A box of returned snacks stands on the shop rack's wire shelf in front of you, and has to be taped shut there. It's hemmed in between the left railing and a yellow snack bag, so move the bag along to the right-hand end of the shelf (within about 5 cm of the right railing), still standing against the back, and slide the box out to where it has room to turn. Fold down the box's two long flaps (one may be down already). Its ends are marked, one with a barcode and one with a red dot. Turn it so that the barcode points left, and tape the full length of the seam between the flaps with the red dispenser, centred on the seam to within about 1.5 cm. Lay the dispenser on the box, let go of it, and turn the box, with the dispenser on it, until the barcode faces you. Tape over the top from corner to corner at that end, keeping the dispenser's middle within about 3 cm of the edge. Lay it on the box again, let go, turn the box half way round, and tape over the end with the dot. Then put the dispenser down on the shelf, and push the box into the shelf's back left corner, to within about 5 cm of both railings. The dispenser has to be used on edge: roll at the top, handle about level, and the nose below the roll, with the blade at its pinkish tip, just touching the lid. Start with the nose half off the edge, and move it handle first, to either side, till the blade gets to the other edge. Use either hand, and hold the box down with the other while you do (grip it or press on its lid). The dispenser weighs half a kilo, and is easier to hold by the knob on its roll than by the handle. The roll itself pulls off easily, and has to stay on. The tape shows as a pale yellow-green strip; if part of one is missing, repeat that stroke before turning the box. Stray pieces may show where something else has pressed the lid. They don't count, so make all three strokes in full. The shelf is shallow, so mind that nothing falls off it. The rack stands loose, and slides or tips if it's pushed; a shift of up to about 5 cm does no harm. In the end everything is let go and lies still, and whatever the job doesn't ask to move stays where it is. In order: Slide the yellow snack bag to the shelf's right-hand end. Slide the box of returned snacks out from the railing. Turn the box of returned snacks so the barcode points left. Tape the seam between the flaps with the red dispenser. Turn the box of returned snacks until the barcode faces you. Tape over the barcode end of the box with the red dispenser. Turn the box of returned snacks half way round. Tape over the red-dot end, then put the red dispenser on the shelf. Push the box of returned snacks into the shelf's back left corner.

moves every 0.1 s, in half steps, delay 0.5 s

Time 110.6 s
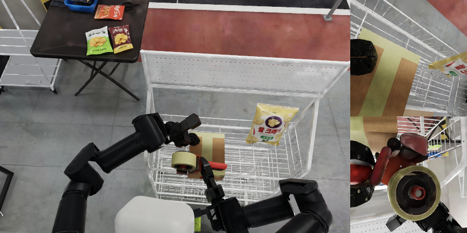C563 R534760336471497596508400499030e608704278 L535778362559579518528500404000e433716303

R498512500e509522474 L493516495
R498512500e511526467 L493516495
R506518499 L493516495
R500516500 L493516495
R500500500 L493516495
R500500500500500500490 L493516495
L493516495
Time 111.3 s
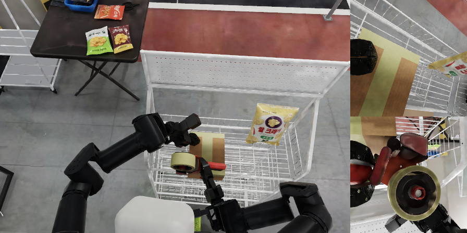C563 R533763336471497596508400499030e609706276 L535778362559579518528500404000e433716303

L493516495
L493516495
L493516495
R510502498 L493516495
R520502498 L493516495
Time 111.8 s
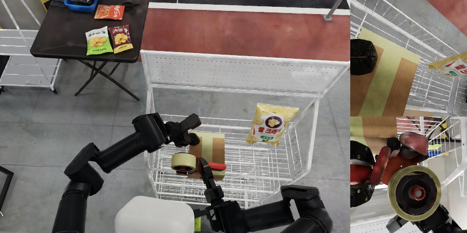C563 R534763336471496596508400498030e610708274 L535778362559579518528500404000e433716303

R540504498 L493516495
R551504497e539484445 L493516495
R559506498e542484436 L493516495
R560506493 L493516495
R558506494 L493516495
R558506496 L491516496
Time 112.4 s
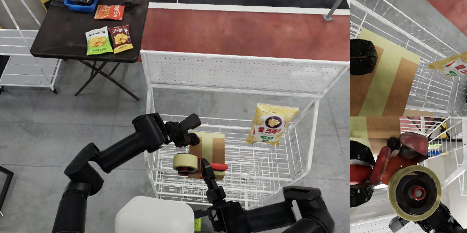C563 R537763335471495595509400498030e612706271 L535778362559579518528500404000e433716303

R561508497 L491516496
R560508495e521480446 L491516496
R560508495e521482444 L491516496
R562508495 L491516496
R563506497 L491516496
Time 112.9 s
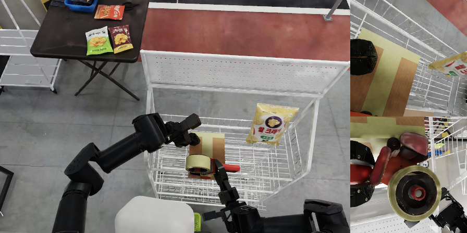C563 R550763334470495595509400497030e620700259 L535778362559579518528501404000e433716303

R563506497 L491514496
R562508495 L491516496
R562508495 L491516496
R562506495 L491516496
R565506497 L491516496
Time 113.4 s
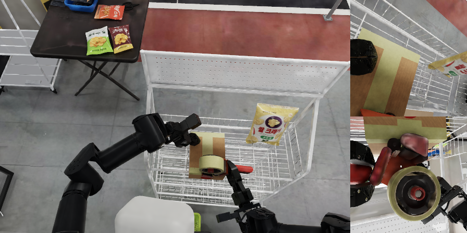C563 R564763333470495595509400497030e624695248 L535778362559579518528501404000e433716303

R538504498 L491514496
R533504499 L491514496
R535502499 L491516496
R543502499 L491516496
R527502500 L491514496
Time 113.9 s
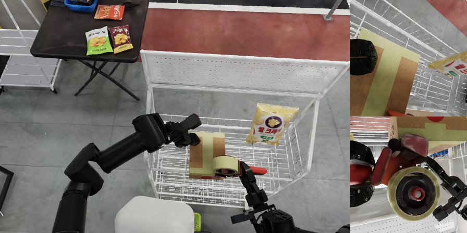C563 R578764331470495595509400498030e626691240 L535778362559579518528500404000e433716303

R521500502 L491514496
R523500501 L491516496
R527500500 L491516496
R523502501 L491514496
R523500501 L491514496
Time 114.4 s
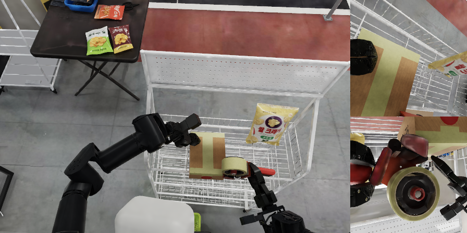C563 R585764331470496595509400498030e627690237 L535778362559579518528500404000e433716303

R523500501 L491516496
R523502501 L491516496
R513500501 L491514496
R507498503 L491514496
R505498503 L491516496
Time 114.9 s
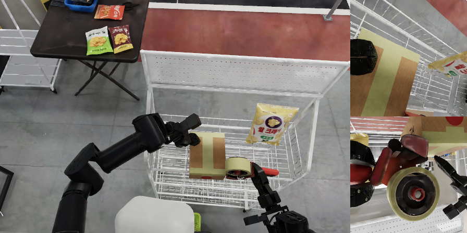C563 R588765331470495595509400498030e627689236 L535778362559579518528500404000e433716303

R505500503 L491516496
R500500500 L491514496
L491514496
L491516496
L491516496
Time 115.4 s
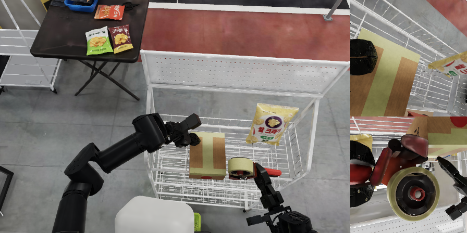C563 R591765330470496595508400498030e627689235 L535778362559579518528500404000e433716303

L491514496
L491514496
L491516496
L491516496
L491514496
